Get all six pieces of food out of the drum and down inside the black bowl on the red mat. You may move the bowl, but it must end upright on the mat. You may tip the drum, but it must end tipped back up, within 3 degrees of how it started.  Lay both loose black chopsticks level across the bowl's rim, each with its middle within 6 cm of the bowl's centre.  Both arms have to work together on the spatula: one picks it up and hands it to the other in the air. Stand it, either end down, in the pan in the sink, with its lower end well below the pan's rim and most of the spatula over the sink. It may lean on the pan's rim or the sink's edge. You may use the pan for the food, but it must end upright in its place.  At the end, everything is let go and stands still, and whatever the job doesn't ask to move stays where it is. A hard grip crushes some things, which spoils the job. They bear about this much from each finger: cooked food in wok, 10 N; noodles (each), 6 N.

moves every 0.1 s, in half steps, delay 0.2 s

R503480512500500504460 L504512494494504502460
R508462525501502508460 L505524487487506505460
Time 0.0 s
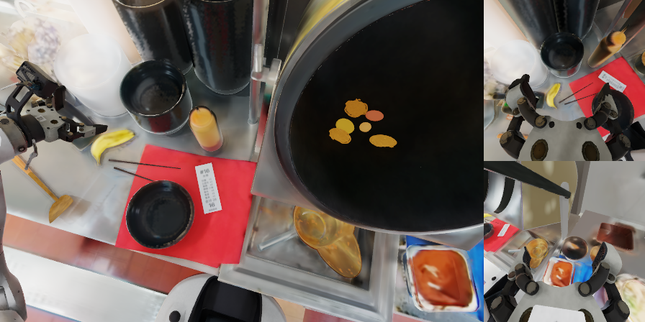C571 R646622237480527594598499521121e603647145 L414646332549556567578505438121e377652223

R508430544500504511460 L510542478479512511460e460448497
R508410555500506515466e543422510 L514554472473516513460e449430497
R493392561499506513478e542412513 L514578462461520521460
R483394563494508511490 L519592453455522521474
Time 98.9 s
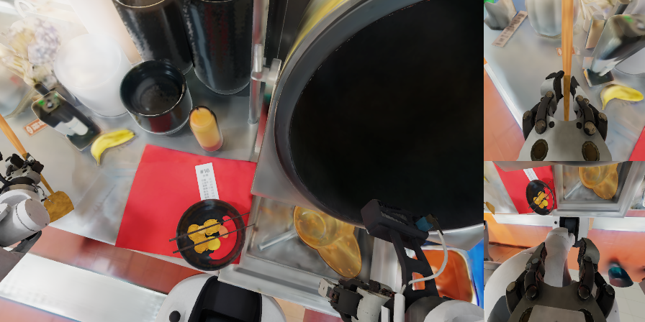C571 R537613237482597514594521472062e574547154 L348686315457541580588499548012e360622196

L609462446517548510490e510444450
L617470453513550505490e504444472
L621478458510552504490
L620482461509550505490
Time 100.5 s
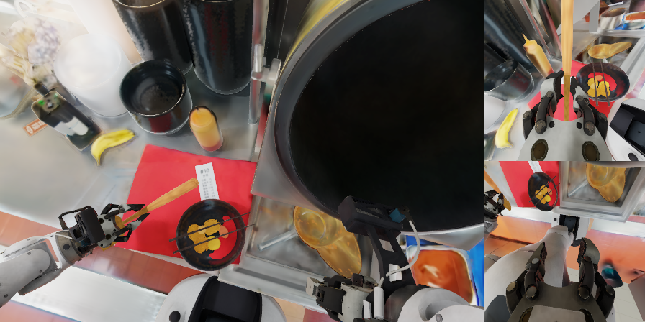C571 R532616239479597510596523484062e574546160 L448669274588516544539526412012e358603202

R426538516496452506500 L605478456522564506490
R426538514496452506500 L609466459523564503490
R436534514496458506500 L610450463518558497490
R449532513494466507500 L611438464513552495490
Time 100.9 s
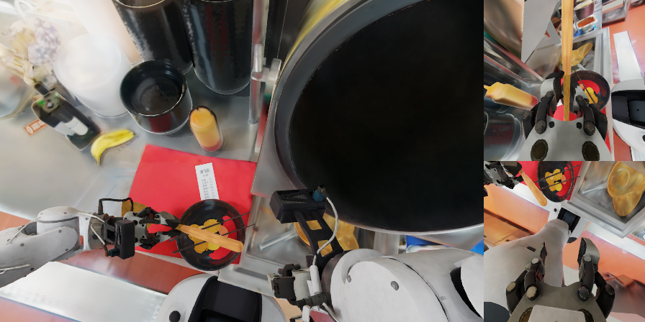C571 R518622242473596500595527517062e573545175 L469666263598519501494540408012e360606221

R464524513496476506500 L601434466505540491490
R474518511498484505500 L591432468499532492490
R488510507499492503500 L563452476496522495490
R496504502 L543462484498516494490e525514535
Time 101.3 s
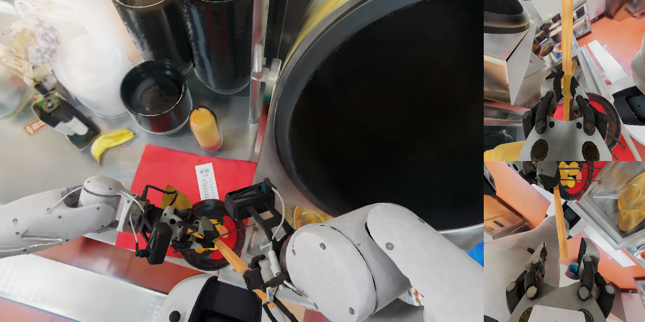C571 R509628244469595490588532536062e570546188 L490655255594516470465546418012e368609241

L519484494497506499490e510514513
L506494500
hold
hold
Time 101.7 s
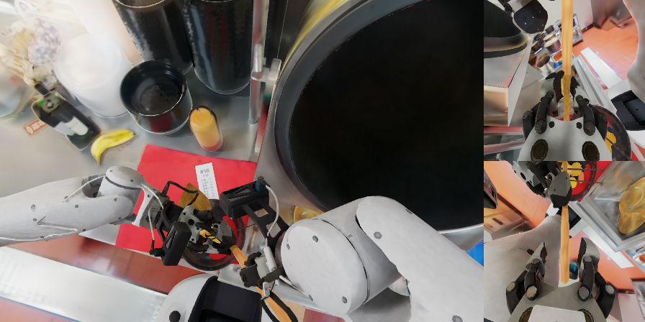C571 R508629245469594489587533538062e570546190 L498649253591514461459545421012e373611249

hold
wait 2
R493520499500500500482
R488540496500500500482
R485556491498500501488
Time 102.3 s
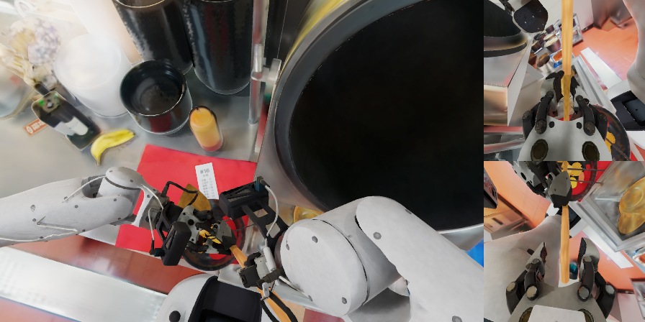C571 R507629245469594490587533538059e570546190 L498649253591514461459545421012e373611249

R485562491
R487556490
R490550491
R496528495497500499460
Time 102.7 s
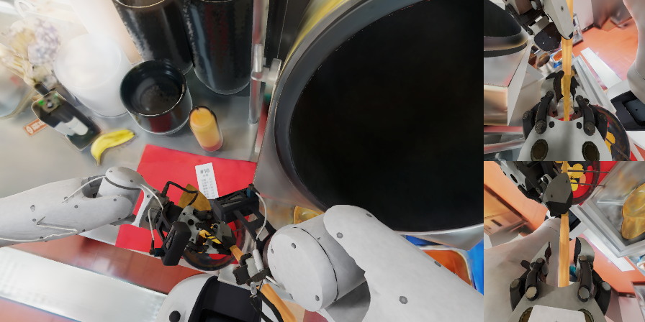C571 R504639244468594490586533538045e568547194 L498649253591514461459545421012e373611248

R500512496497500499460
R502502499500500500469
R500502500500500500479
R500502500500500500479
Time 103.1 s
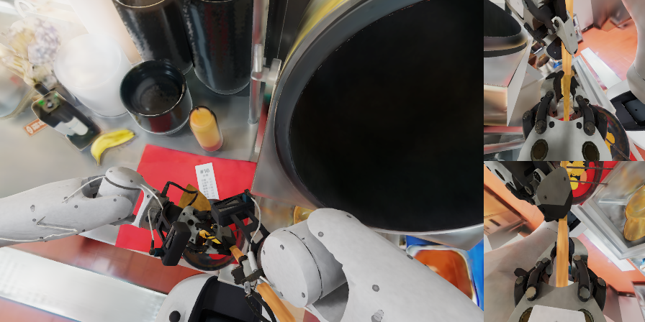C571 R503644243469594489586533538022e567547197 L498649252591514461459545421012e373611248

R500500500500500500479
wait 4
L501498502502500499536
L501498502502500499536
L496500502500502500529
L492502501500502500510
L478498509
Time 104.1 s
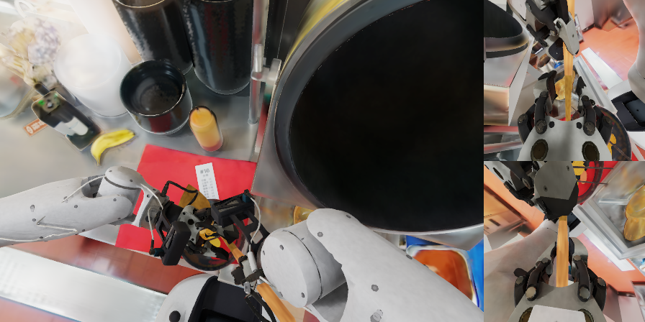C571 R503644243469594489586533538022e567547197 L498648253591513461459545421042e373610248

L464492517
L443480530
L430468536
R507486480494498502490 L437458535
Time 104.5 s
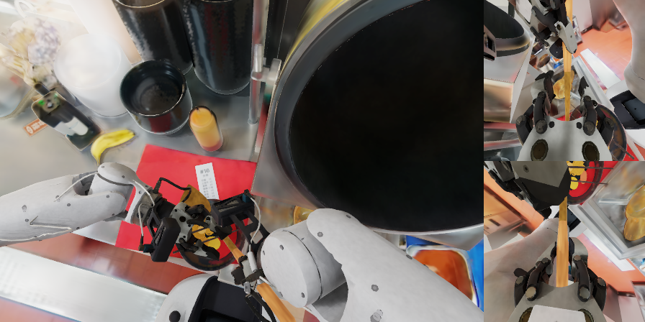C571 R503644243469594489586533538022e567547196 L492646254591513459458545421047e371609245

R512474462491498504490 L449452528
R533470439482498510490 L465458519
R551472420474498515490 L476466516
R571492416463506526490 L489482509
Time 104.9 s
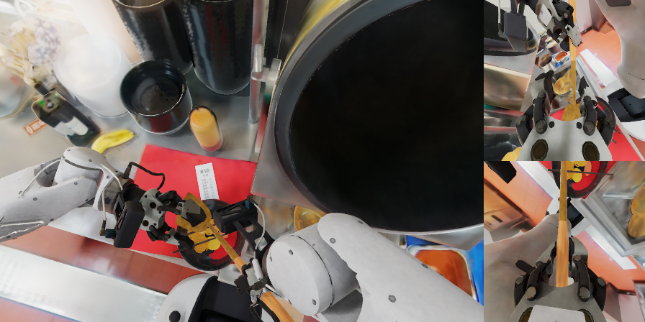C571 R505641238467593484585537538022e571548193 L481638259591513460458545421047e366607237

R580508421458512535490 L496494506
R579526434459524541490
R571532446460532545490
R563538465466544543490e605606439
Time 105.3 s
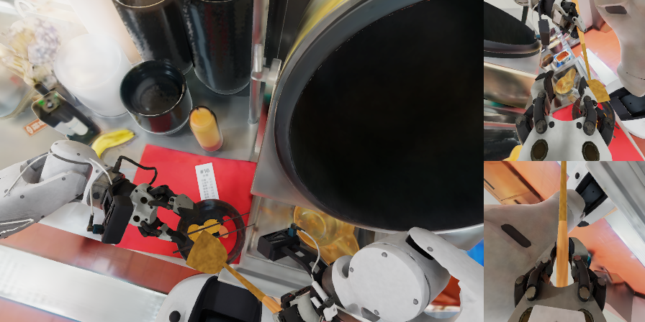C571 R520640222449578464577560522022e589556185 L479634261591513460459546421047e365606235

R558544482471552538490e586606425
R552550506474558526490
R551556524476562516490
R553562545479564502490
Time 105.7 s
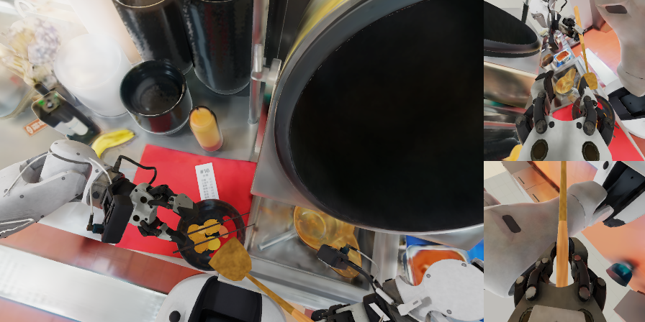C571 R533649216421553470559579483022e608574174 L479634261591513460459545421047e365606235

R553566558480564493490
R545564572482560482490
R538562575483558475490
R524556563483554470490e497494499
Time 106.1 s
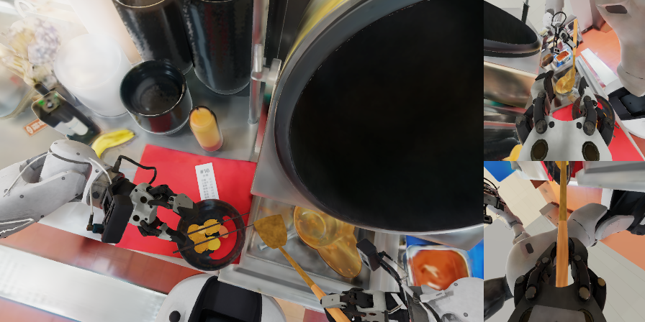C571 R543662227414551502543574448022e611581166 L479634261591514460459545421047e365606235

R512552549482550468490e497494503
R503542542485544469490
R500540537488538470490
R497558525489528479490
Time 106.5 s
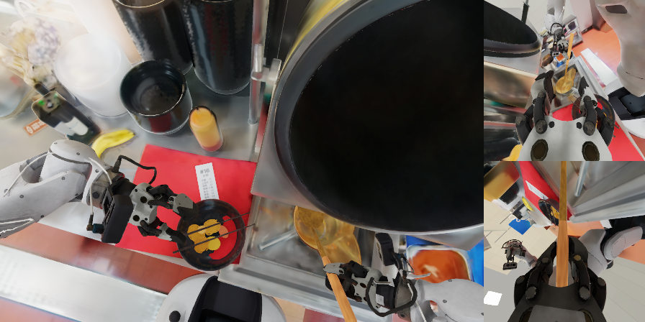C571 R550674242435571527531558424022e611580167 L479634261591514460459545421047e365606235

R494576516492520486490
R493586503493510494490
R492584497
R496584495
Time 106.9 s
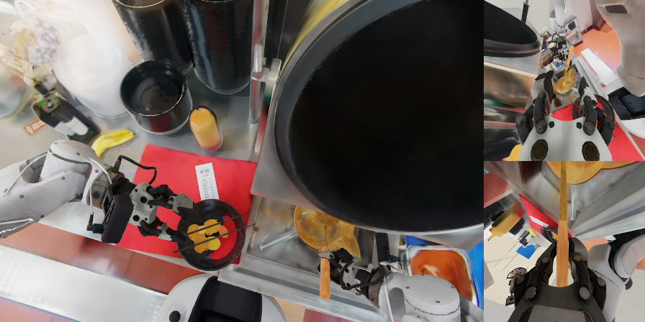C571 R550689248453581534522549415022e613585177 L479634261591514460459545421047e365606235

R498582494
R497568493
R497554493e503536529
R496530495e503522512
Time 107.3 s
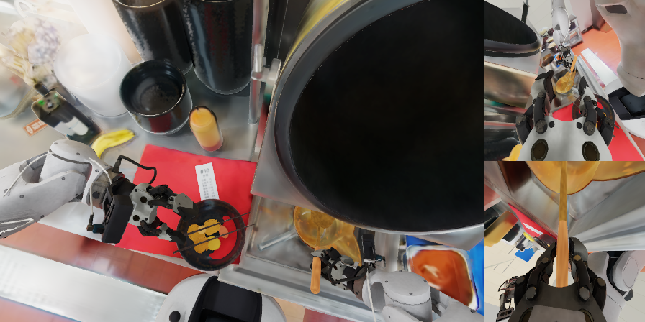C571 R550702248453581534521548415022e614592185 L479634261591514460459545421047e365606235

R497510499
hold
hold
hold
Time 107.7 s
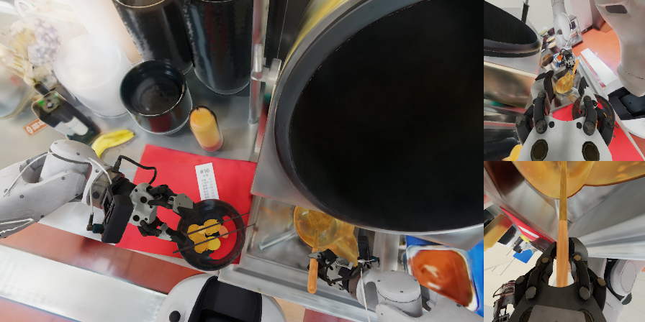C571 R550708247453582533522547415022e615596188 L479634261591514460459545421047e365606235

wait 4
R500504500
R500510500
R499514498
R499514498
R500512500
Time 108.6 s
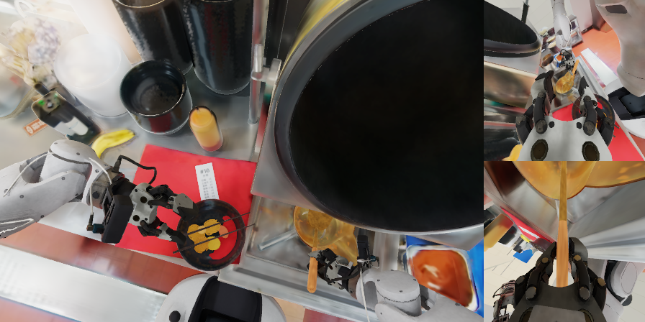C571 R550709247452581534522548415022e615596189 L479634261591514460459545421047e365606235

R500512500
R500510500
R501512497
R501512497
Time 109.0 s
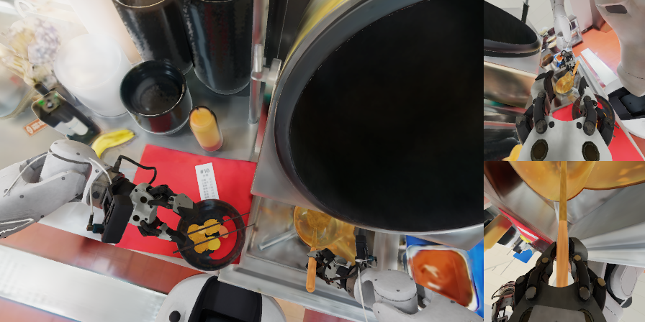C571 R550711248452581534522548415022e614598191 L479634261591514460459545421047e365606235

R503514497
R503514497
R501514497
R502512499
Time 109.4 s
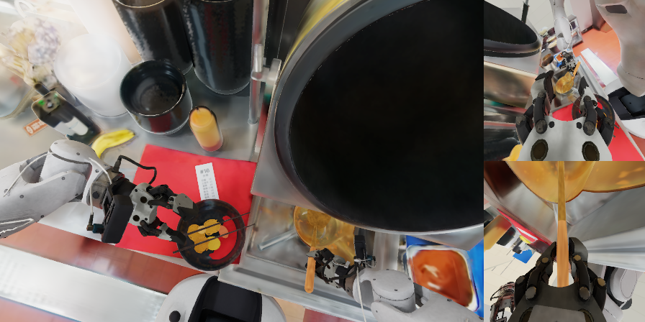C571 R550713248452581534522548415022e614599192 L479634261591514460459545421047e365606235

R500500500
R500500500
hold
hold
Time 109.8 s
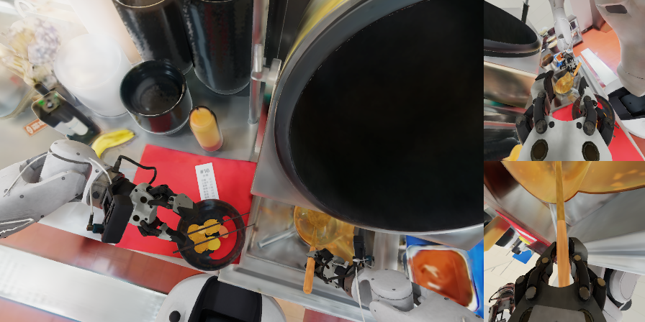C571 R550714248452581533522548415021e614600193 L479634261591514460459545421047e365606235

R498508494504500498490
R494514492507500497490
R493514488507500497490
R494512490506500498490
R494510490505500496490
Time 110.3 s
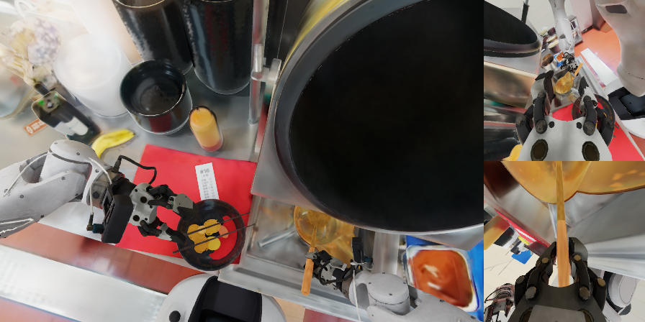C571 R549716247454581536523550417021e614601193 L479634261591514460459545421047e365606235

R494512490505500496490
R493512488504500498490
R496508491502500499526
R497504493500500500526
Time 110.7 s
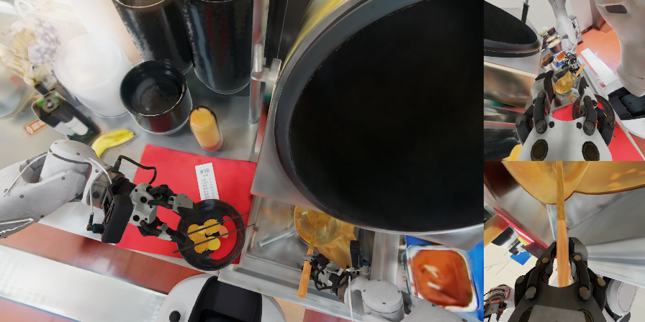C571 R548718245456580540524553419021e614602194 L479634261591514460459545421047e365606235

R499504492499500498521
R500504494499500498505
R500504494
R500504494
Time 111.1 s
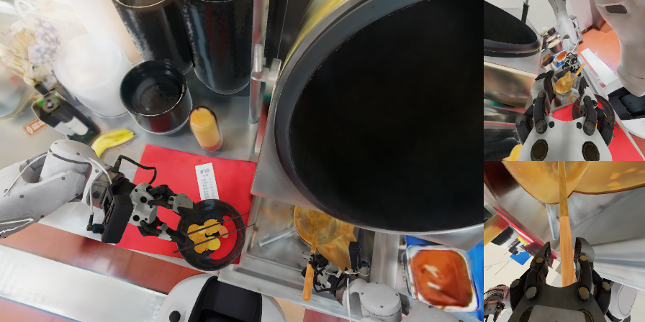C571 R548718245456580541524554419045e614603194 L479634261591514460459545421047e365606235

R500502496
hold
R506486493
R512470486
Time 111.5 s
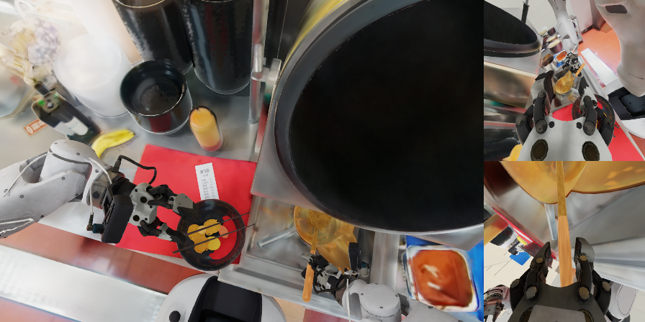C571 R548719244457580541524554419045e614603193 L479634261591514460459545421047e365606235

R518456486
R521448487
R521440489
R518434492
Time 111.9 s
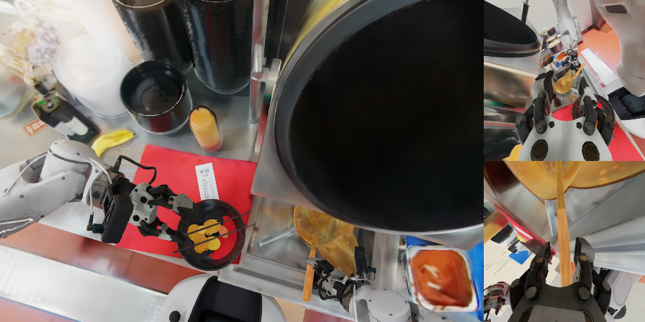C571 R550713241456581539525553419045e615598186 L479634261591514460459545421047e365606235

R514442498
R512454502
R506476500
R503492501
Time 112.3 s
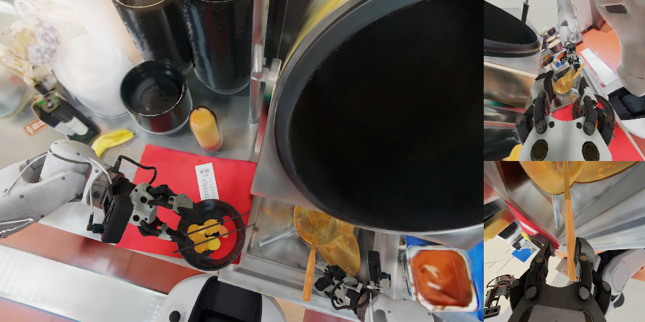C571 R553702239456580540524553419045e615590176 L479634261591514460459545421047e365606235

hold
hold
hold
hold
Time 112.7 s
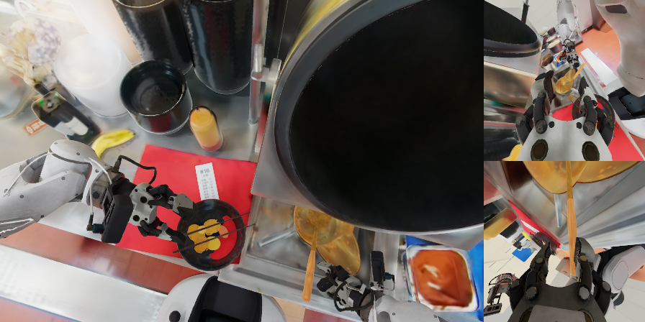C571 R554700239456580541524554419045e614588175 L479634261591514460459545421047e365606235

hold
hold
hold
hold
